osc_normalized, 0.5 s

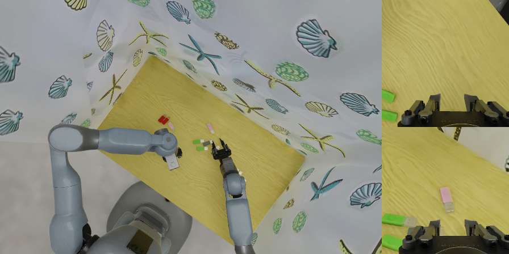R 605 -43 40, 46 55 -69, 77 -64 1, 36. L 410 81 115, -12 -17 -98, -81 59 0, 36. Camera 468 23 1451, 9 6 -99, 56 -83 0

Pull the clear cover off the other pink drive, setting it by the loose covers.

[0.046, 0.089, -0.023, -0.004, 0.019, 0.117, 0.28, -0.056, -0.056, -0.002, 0.013, -0.012, -0.025, 0.28]
